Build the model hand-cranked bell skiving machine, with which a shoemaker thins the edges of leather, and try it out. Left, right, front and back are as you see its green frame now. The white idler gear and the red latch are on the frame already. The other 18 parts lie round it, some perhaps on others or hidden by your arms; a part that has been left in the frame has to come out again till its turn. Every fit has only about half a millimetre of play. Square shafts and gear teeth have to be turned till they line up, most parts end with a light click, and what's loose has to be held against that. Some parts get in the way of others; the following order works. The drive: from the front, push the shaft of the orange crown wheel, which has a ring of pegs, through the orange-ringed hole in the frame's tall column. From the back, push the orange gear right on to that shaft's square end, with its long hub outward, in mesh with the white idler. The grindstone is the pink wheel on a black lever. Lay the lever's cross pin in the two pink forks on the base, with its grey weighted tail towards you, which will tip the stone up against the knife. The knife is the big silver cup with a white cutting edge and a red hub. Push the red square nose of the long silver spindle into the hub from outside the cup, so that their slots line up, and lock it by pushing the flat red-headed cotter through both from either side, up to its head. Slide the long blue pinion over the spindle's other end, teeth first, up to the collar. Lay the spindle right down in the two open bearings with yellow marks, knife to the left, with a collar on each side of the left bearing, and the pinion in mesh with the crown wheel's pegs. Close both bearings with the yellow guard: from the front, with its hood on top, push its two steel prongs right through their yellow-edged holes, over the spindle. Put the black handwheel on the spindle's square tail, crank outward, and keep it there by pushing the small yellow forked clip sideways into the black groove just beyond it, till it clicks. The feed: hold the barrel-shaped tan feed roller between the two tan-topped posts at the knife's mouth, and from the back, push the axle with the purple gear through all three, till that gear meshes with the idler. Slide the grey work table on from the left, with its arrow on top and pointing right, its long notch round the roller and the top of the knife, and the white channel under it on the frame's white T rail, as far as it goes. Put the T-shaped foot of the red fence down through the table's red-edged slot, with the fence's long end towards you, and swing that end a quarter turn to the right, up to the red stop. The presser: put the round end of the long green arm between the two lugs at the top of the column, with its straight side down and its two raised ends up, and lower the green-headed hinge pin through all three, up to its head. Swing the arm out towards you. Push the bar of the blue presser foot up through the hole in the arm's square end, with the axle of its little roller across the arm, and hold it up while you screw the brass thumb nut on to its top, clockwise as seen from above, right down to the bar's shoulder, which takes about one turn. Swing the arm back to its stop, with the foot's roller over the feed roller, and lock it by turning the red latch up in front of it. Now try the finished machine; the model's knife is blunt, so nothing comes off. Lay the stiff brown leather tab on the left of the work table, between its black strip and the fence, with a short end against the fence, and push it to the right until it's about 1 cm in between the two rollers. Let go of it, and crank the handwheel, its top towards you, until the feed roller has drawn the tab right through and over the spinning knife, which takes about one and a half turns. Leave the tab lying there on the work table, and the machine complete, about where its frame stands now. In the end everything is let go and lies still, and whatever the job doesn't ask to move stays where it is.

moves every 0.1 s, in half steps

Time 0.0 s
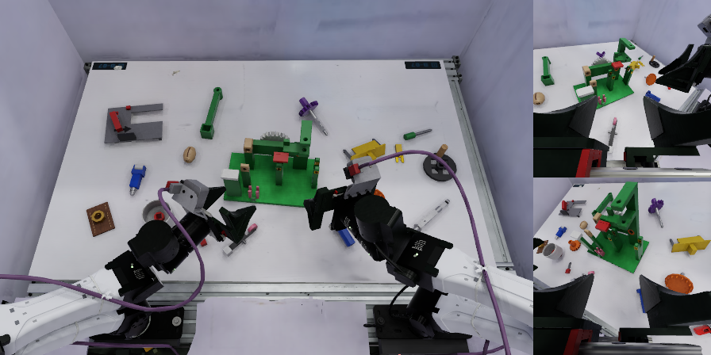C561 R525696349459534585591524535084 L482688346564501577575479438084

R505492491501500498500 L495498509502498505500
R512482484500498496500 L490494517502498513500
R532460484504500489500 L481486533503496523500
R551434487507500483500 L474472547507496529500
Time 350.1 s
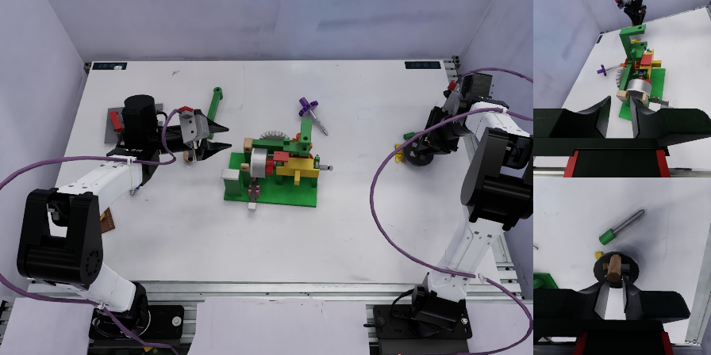C561 R595727397483589543591530472022 L476690383595518526519532407035

R419420562538516556490
R418414560538514556490
R419410555537510557490
R417410550536508559490
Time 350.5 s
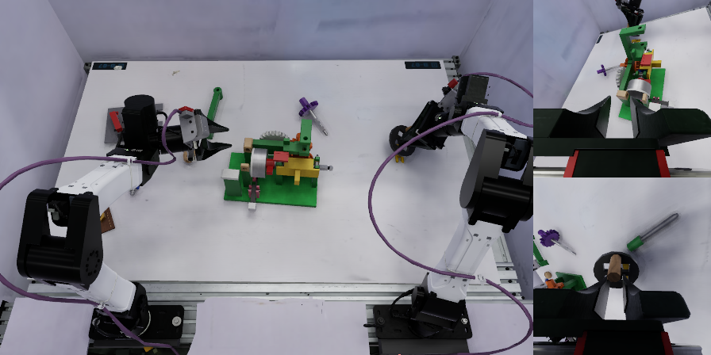C561 R585723403469579553579553469022 L476690383595518526519532407035

R418412544534504562490
R418414539532502562490
R419418530529498562490
R420420524529494562490
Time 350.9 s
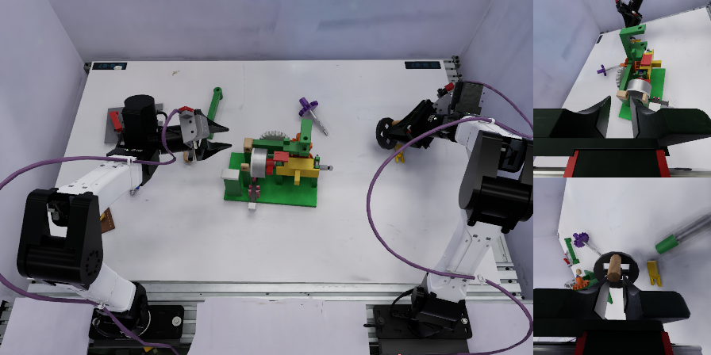C561 R575720406453565560561573469022 L476690383595518526519532407035

R420428512527490563490
R423434503525486562490
R424446487522480563490
R427456475519476561490
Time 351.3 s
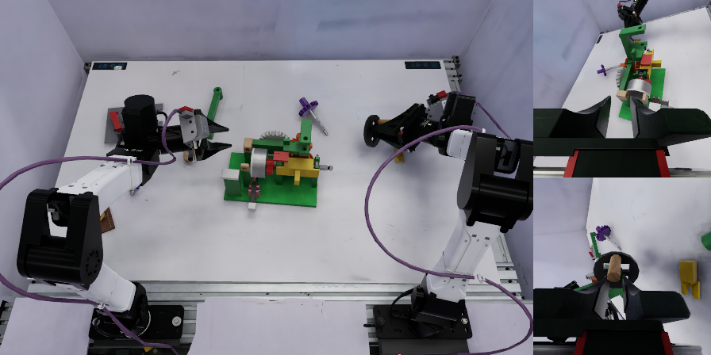C561 R565717405438547563540588475022 L476690383595518526519532407035

R430470456514472561490
R432480441508468559490
R437480428506466554490
R442476419507464550490
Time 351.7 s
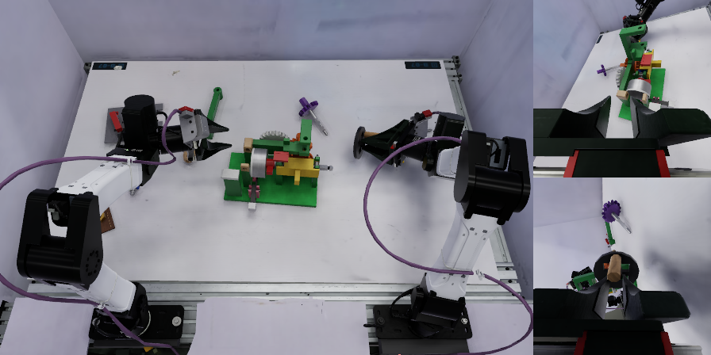C561 R556719396423530556519595475022 L476690383595518526519532407035

R455468433510468540490
R462468433510466535490
R467470436508468530490
R471474433507468525490
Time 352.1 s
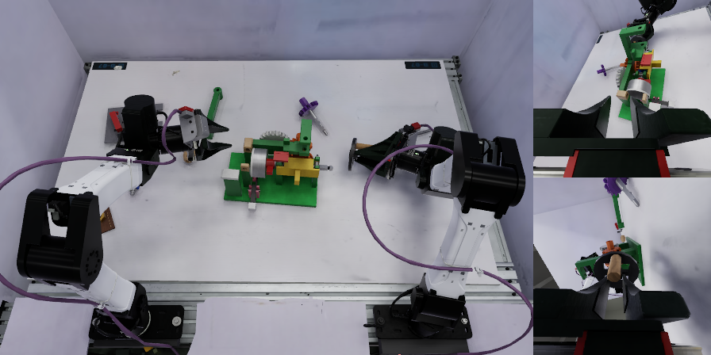C561 R551719387414517548506597476022 L476690383595518526519532407035

R473480437504472521490
R474480449505474516490
R476484457504478514490
R477486464503480511490
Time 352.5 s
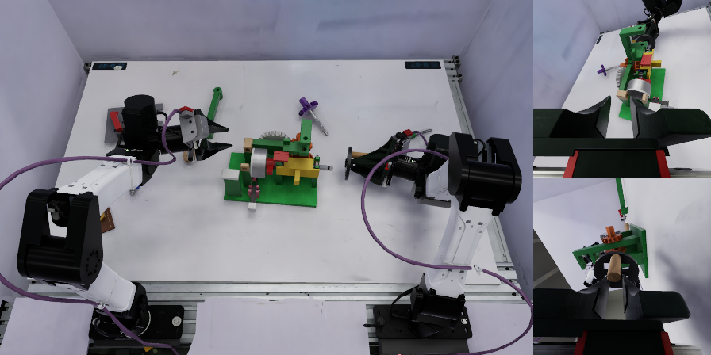C561 R547718381410512541501597476022 L476690383595518526519532407035

R481488469504484509490
R483490472504486509490
R488490477502488508490
R485490482503488506490
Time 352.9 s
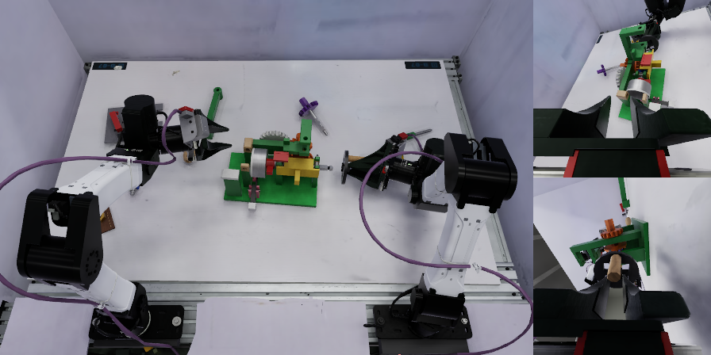C561 R545718378408509539499597475022 L476690383595518526519532407035

R483488486504490505490
R484490488504490505490
R490494490503492504490
R495496493503492504490
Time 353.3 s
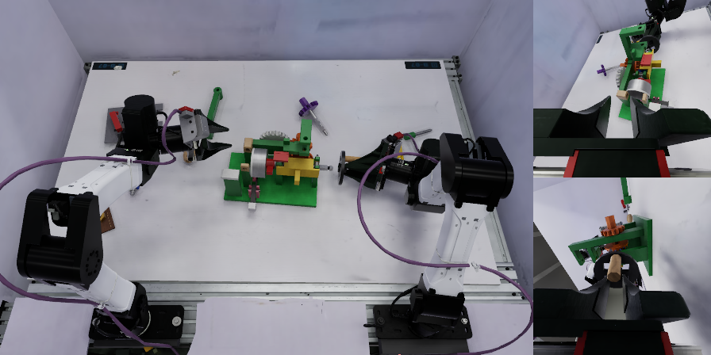C561 R543717378407508537499597476022 L476690383595518526519532407035

R499496493502494501490
R499496493503494502490
R499496493502494501490
R499496493502494501490
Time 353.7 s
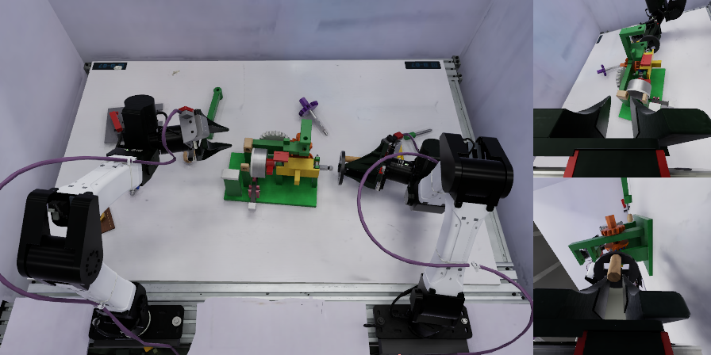C561 R543717377407508536499597476022 L476690383595518526519532407035

R500496496
R499496497
hold
hold
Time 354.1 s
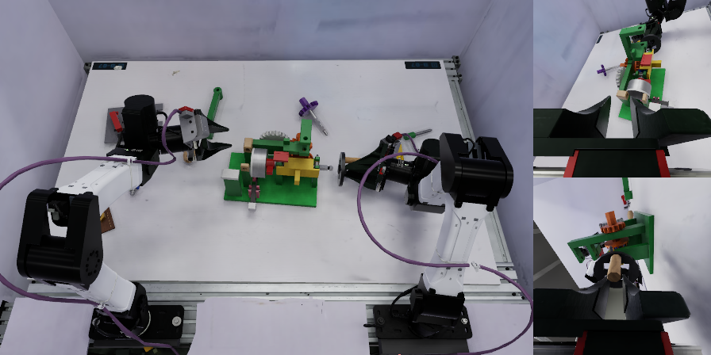C561 R543716376406507534499597476022 L476690383595518526519532407035

hold
R503498504
R503498504
R503498504
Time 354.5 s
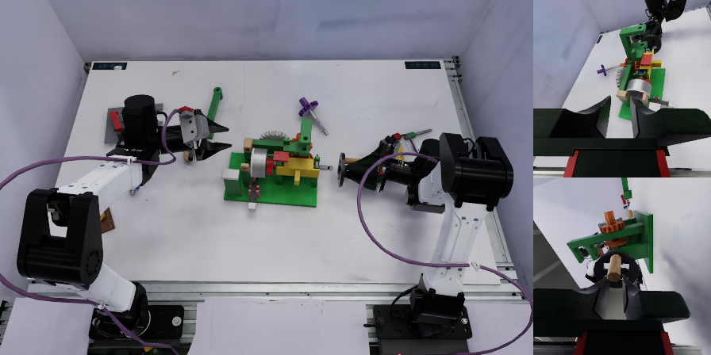C561 R543717376406507534498597475022 L476690383595518526519532407035

R500496504
R500496504
R501496503
hold
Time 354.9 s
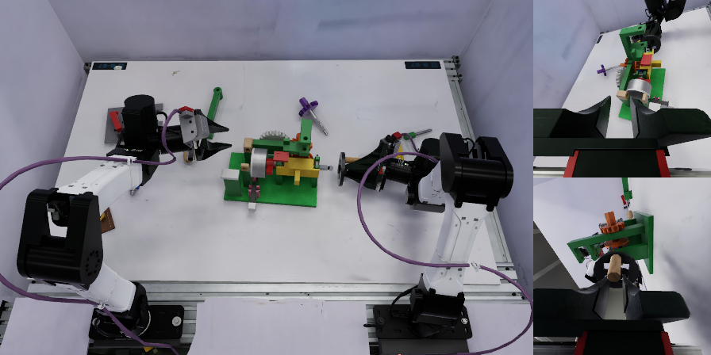C561 R543717377406507534499597476022 L476690383595518526519532407035

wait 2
R493500501
R486502501497500501490
R486502501
R487502502
R493504505
R499504506
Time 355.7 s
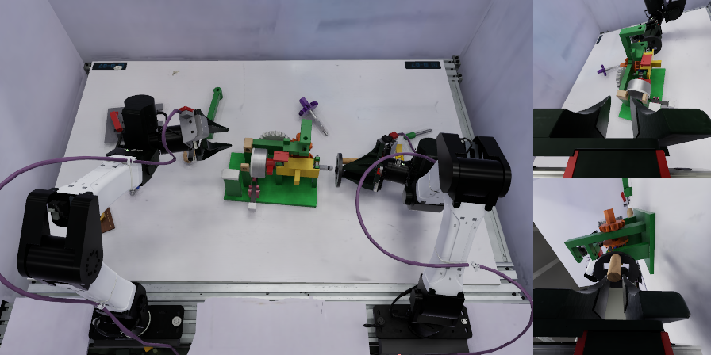C561 R541716376406507532499597476022 L476690383595518526519532407035

R499504506
R499504506
R499504506497506501490
R499502506500504500490
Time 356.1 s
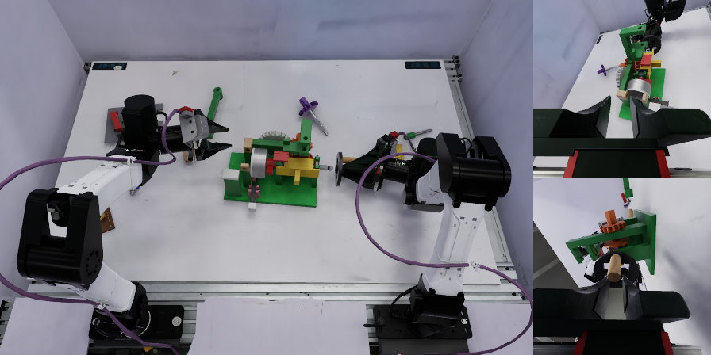C561 R541716377406507533499597477022 L476690383595518526519532407035

R495500504503504499490
R495504502
R496504500
R497506498
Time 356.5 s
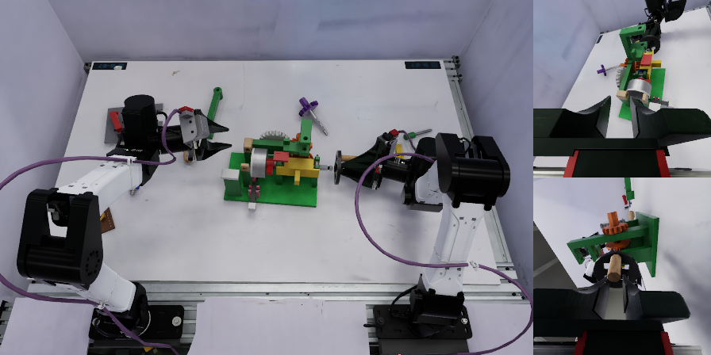C561 R540715377406506534499598479022 L476690383595518526519532407035

R498506499
R497508498
R497508498
R497508498
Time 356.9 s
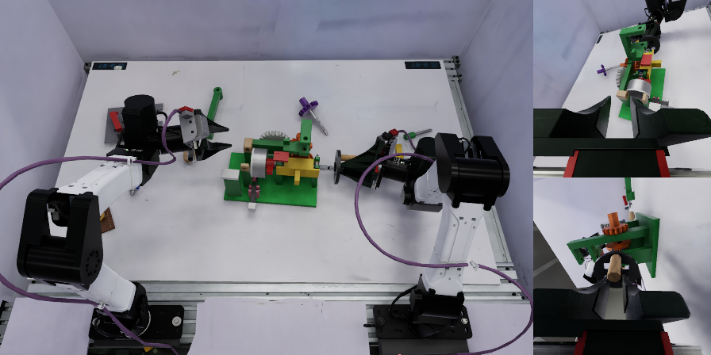C561 R540715377406506535499598479022 L476690383595518526519532407035

R497508496
R497508496
R497508498
R497506498
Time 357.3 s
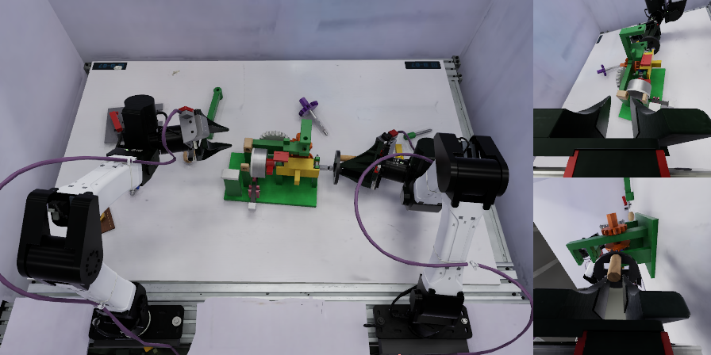C561 R540716377406507535499598479022 L476690383595518526519532407035

R495504497
R497502498
R497500496
R497500496
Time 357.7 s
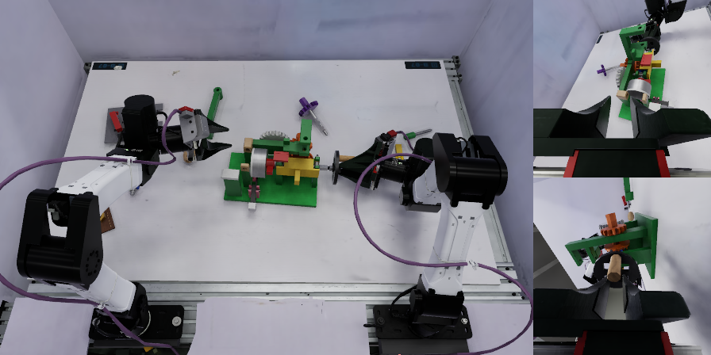C561 R539716377406507535499598478022 L476690383595518526519532407035

R497502496
R497500496
R497500498
R497500498
hold
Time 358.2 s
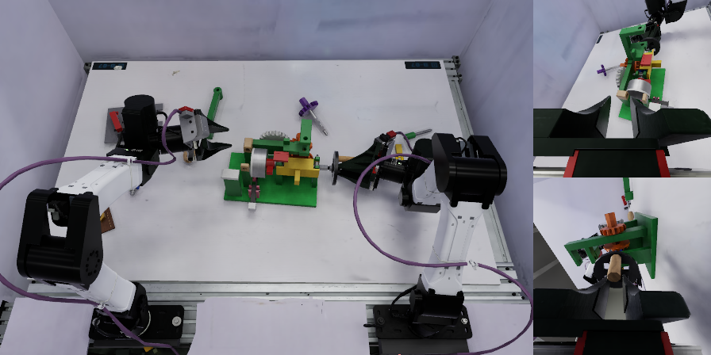C561 R539716377406507535499598478022 L476690383595518526519532407035

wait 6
R495500502
R490500501
R487500502
R487500502
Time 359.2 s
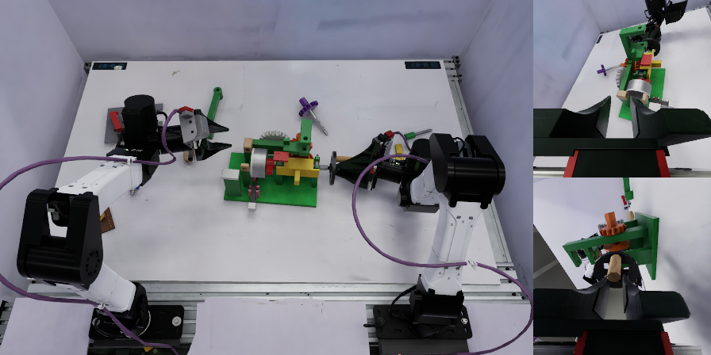C561 R537716377406507535499598478022 L476690383595518526519532407035

R492500502
R493502501
R495502502
R495502502
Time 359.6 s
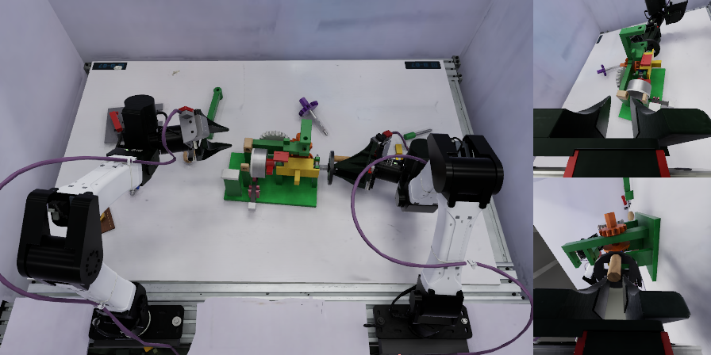C561 R536716377406507535499598478022 L476690383595518526519532407035

R492502502
R492502502
R489500503
R487500502
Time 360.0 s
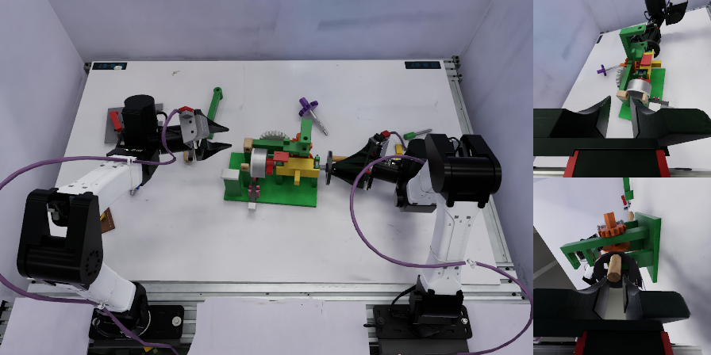C561 R535716377406507535499597478022 L476690383595518526519532407035

R486500504
R485500503
R486500504
R486500504
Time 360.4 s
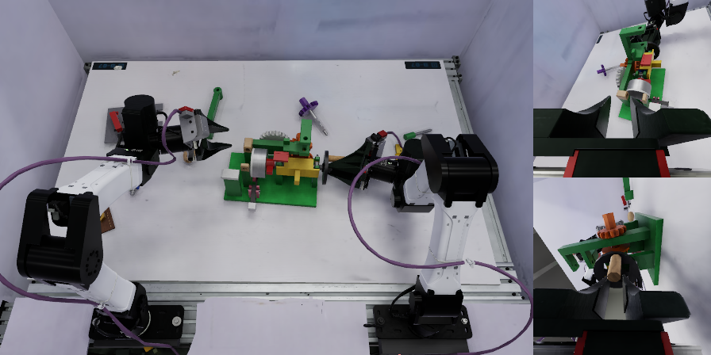C561 R533716378407507535499597477022 L476690383595518526519532407035

R487500502
R489500503
R492500502
R493500501
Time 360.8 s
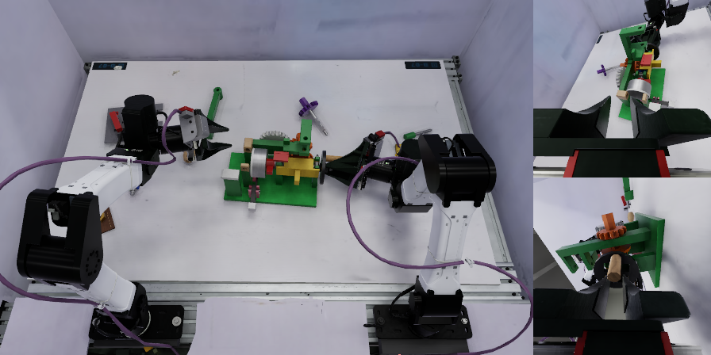C561 R531716378407507535499597477022 L476690383595518526519532407035

R496500500502496501490
R496500500
R497500498
R495498497
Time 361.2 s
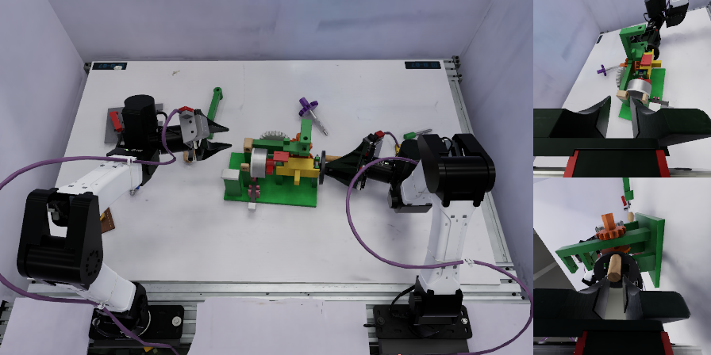C561 R531716378407507535499597477022 L476690383595518526519532407035

R494498499
R494498499
R495498497
R495498497
R495498497
R497498498
R497498498
R497498498
R497498498
R497498498
R500498500
R503500502500500500490
R503500502
R505500503
R505500503
R505500503500502500490
R506500501500502500523
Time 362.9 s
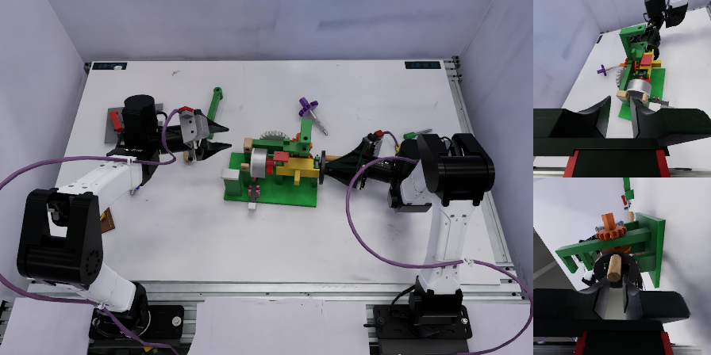C561 R531716378406507535499597478022 L476690383595518526519532407035

R506500501500502500523
R506500501500502500522
R505500503
R505500503
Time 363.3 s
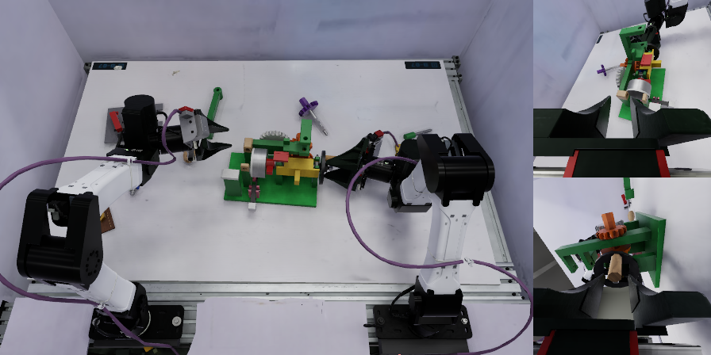C561 R531716378406507534499598478043 L476690383595518526519532407035

R505500503
R503500502
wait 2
R504498500
R508498498
R508498498
R508496498
R508496498
R508496498
R508496498
R506498497
R521494496
R528492495
R531490494
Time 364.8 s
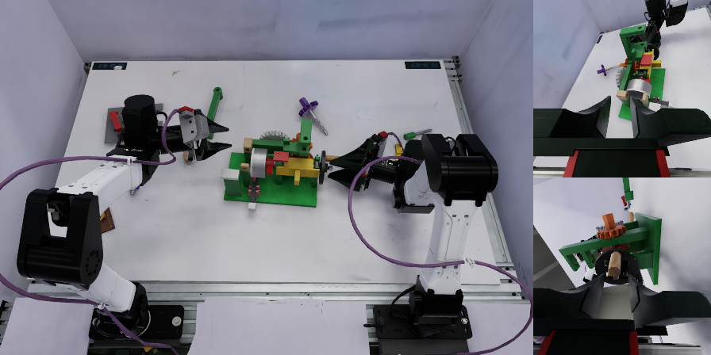C561 R534717378407507536498597476043 L476690383595518526519532407035

R528486495
R520486493
R516488493
R516490493
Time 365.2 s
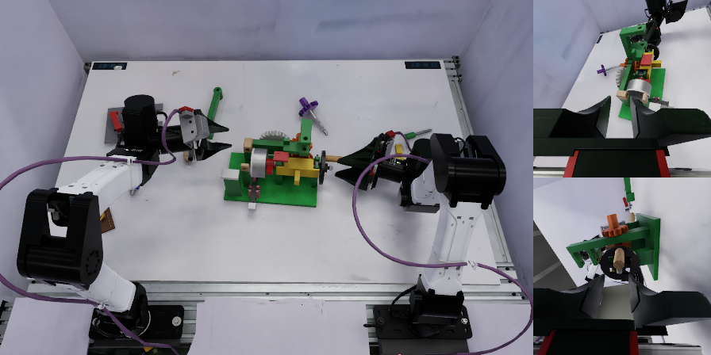C561 R538715378407507536498597476043 L476690383595518526519532407035

R517492494
R517492494
R512492495
R505492496
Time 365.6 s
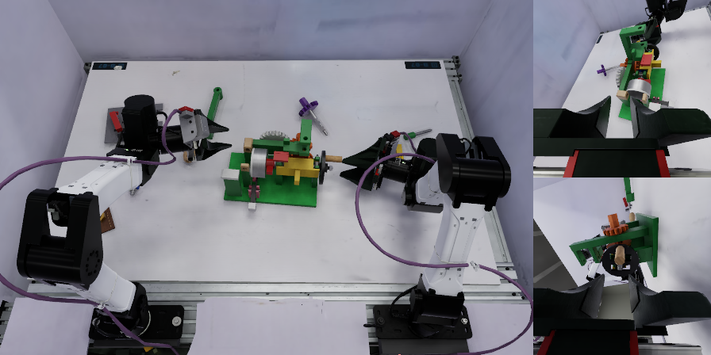C561 R541715377407507536498597476043 L476690383595518526519532407035

R500492496
R499492497
R499492497
R499492497
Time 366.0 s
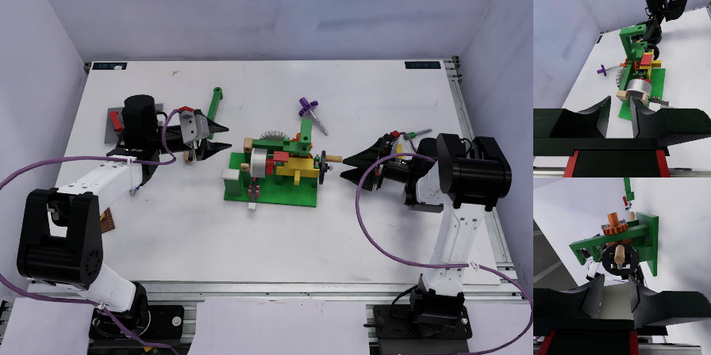C561 R541715377407507535498597476043 L476690383595518526519532407035

R498494499
hold
hold
hold
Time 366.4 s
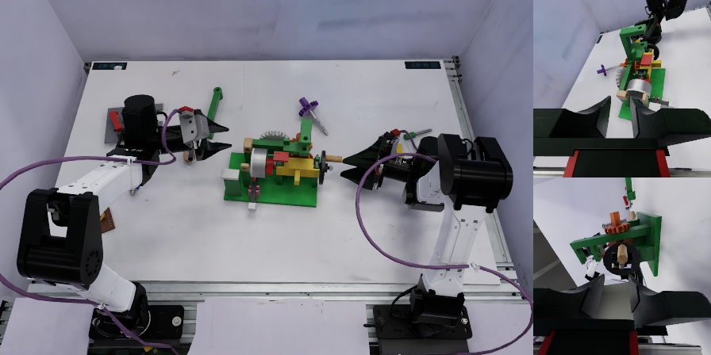C561 R541714377407507535499597478043 L476690383595518526519532407035

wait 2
R506492501
R512482502499500497500
R525460505
R538440505500502496500
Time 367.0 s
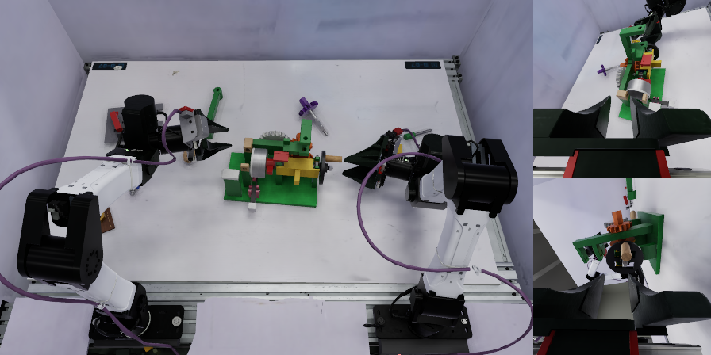C561 R543711377407508535499597477043 L476690383595518526519532407035

R543434513500504496500
R545436518498506495500
R538452538495510488500
R533466551493514484500
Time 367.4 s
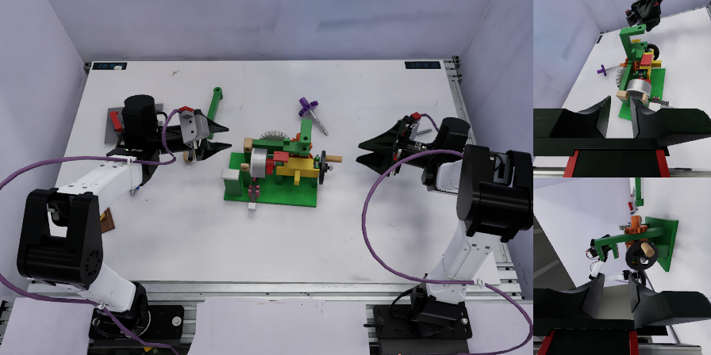C561 R549700380408510539503598481043 L476690383595518526519532407035

R528484573491518475500
R526502588491522467500
R520514571490520474500
R520530571489520466500
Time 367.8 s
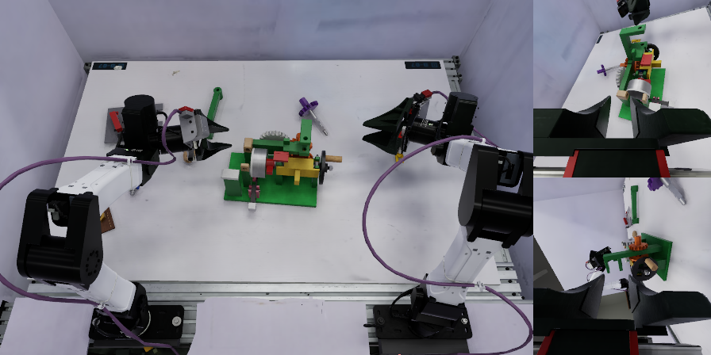C561 R552695391413520546513597482043 L476690383595518526519532407035

R520546575485520462500
R517542564487516465500
R521548569488514461500
R519564561483512456500
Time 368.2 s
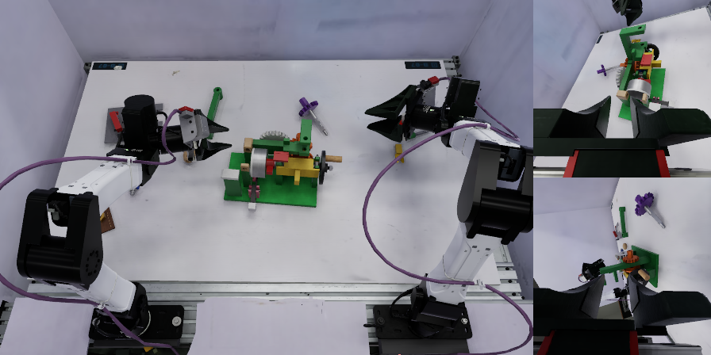C561 R556696400421534551527594479043 L476690383595518526519532407035

R523570566482510451500
R527570563483510445500
R528570548482506442500
R532572536479502440500
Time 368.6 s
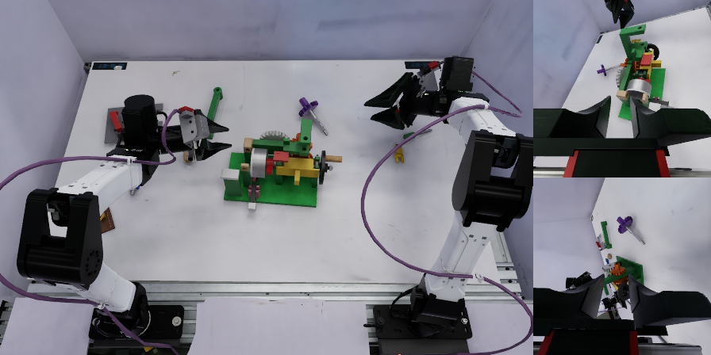C561 R559700410433553552547585475043 L476690383595518526519532407035

R535570524478498442500
R538572514476496441500
R539570499473492441500
R541568493473490441500
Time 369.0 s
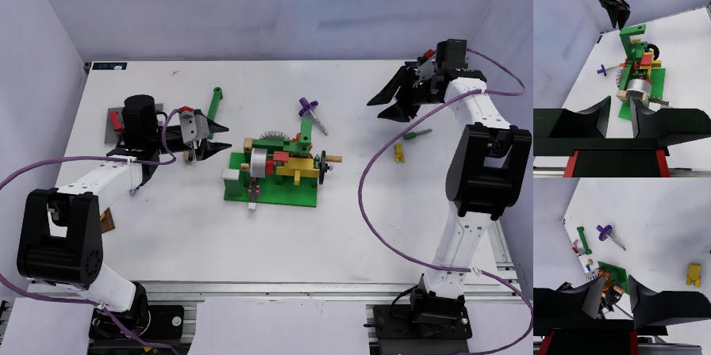C561 R563704413448571547567568472043 L476690383595518526519532407035

R542566487472486443500
R543566481472484443500
R548566476470482444500
R550568473469480446500
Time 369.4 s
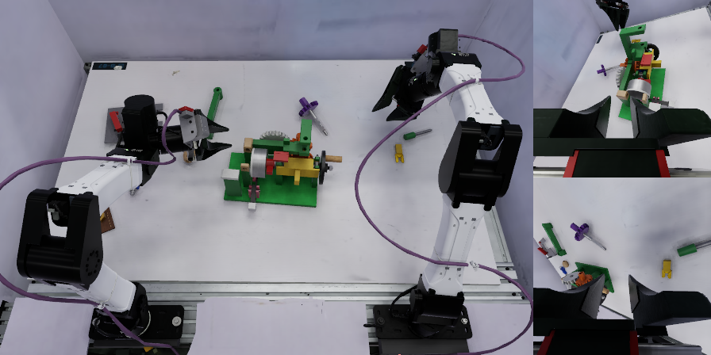C561 R569709412463585537584548473043 L476690383595518526519532407035

R552568469468476447500
R555572464465476448500
R556572462463474452500
R554568461464474454500
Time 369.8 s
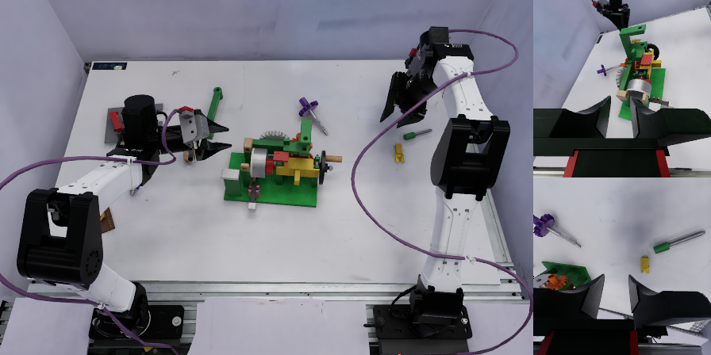C561 R575715410479595523594526479043 L476690383595518526519532407035

R544558467469478465500
R539550467472482468500
R533542470473484474500
R529538477477486476500
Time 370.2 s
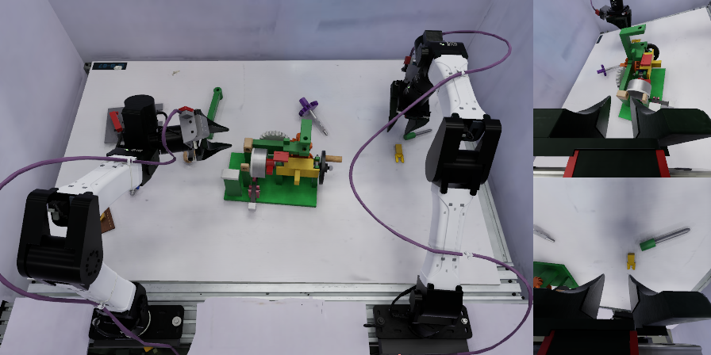C561 R580719407488599513598514486043 L476690383595518526519532407035

R525538480479486479500
R522538478479488479500
R521534479481488480500
R521532482483490481500
